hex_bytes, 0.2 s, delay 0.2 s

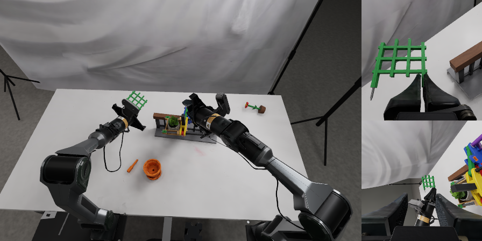R 27 557 445, -54 38 75, 34 91 -22, 42. L -203 735 563, 28 49 82, 80 36 -49, 5. Camera 910, 0 82 57, 100 0 0

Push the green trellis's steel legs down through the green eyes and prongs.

8008008008008008009679D29196FF88098998EFFF
